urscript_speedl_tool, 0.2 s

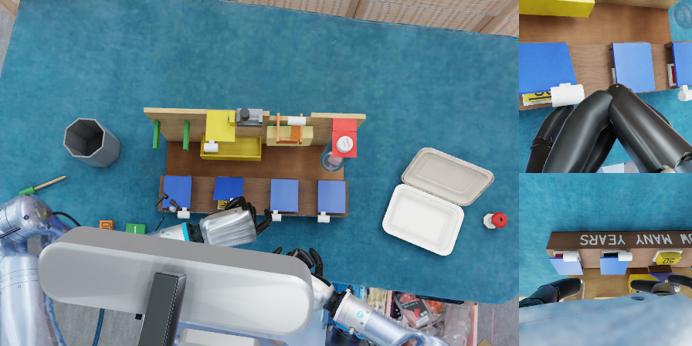R 75 924 -2, 1 84 55, -100 -1 3, 55, tips -20 87 126, -34 128 146, -35 76 91, -47 74 74, -60 69 60. L -19 960 88, 36 86 36, 93 -33 -14, 60, tips 12 86 131, 30 131 150, 31 83 91, 43 85 73, 56 79 58. Camera 1107, 0 98 17, 100 0 0

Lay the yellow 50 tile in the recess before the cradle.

speedl(in_tool([0.004, 0.001, 0.003, 0.00, 0.02, 0.00]), a=5) # right
rq_move(103) # right
set_thumb([0.000, 0.000, 0.000]) # right
set_index([0.000, 0.000, 0.000]) # right
set_middle([0.000, 0.000, 0.000]) # right
set_ring([0.000, 0.000, 0.000]) # right
set_little([0.000, 0.000, 0.000]) # right
speedl(in_tool([-0.087, -0.033, 0.080, 0.00, 0.00, 0.00]), a=5) # left
rq_move(94) # left
set_thumb([0.000, 0.000, 0.000]) # left
set_index([0.000, 0.000, 0.000]) # left
set_middle([0.000, 0.000, 0.000]) # left
set_ring([0.000, 0.000, 0.000]) # left
set_little([0.000, 0.000, 0.000]) # left
